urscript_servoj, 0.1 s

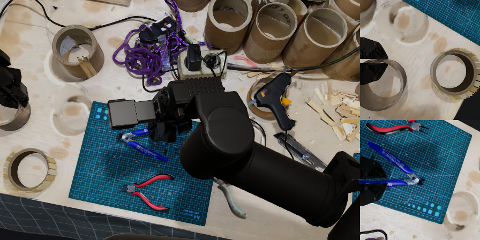R joints -35 -13 72 -104 39 56 81, 300 108 39, -11 29 -95, 93 36 0, 9. L joints -26 72 -41 -89 -27 -51 -71, 301 401 63, -15 -8 -99, -48 88 0, 9. Camera 158 24 851, 20 4 -98, 18 -98 0
servoj([-0.6077, -0.2204, 1.2532, -1.8218, 0.6778, 0.9759, 1.4220]) # right
rq_move(233) # right
servoj([-0.4523, 1.2580, -0.7172, -1.5449, -0.4669, -0.8957, -1.2452]) # left
rq_move(235) # left

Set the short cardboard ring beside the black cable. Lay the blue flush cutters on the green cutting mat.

servoj([-0.6264, -0.1894, 1.2570, -1.7577, 0.6614, 0.9199, 1.4066]) # right
rq_move(255) # right
servoj([-0.4506, 1.2466, -0.7213, -1.5324, -0.4822, -0.9005, -1.2349]) # left
rq_move(255) # left
